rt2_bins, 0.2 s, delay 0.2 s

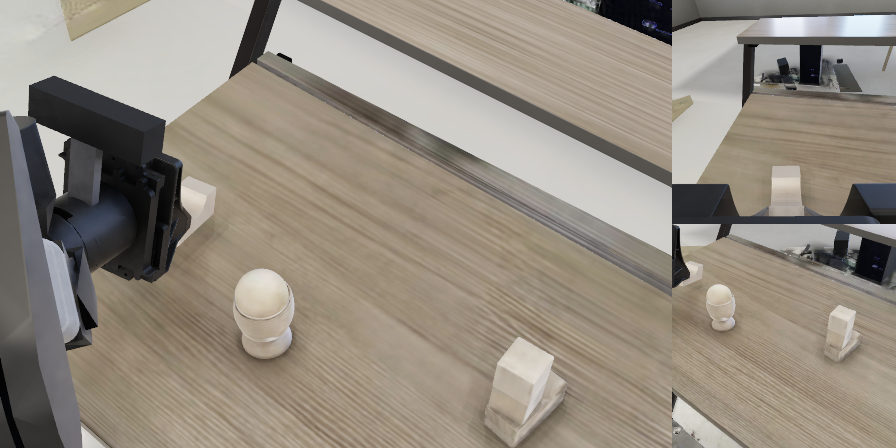R 263 260 56, 90 27 -34, 27 -96 -7, 26. Camera -12 -177 593, 50 45 -74, 66 -75 0

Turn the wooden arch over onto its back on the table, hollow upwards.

0 124 125 114 120 125 128 202
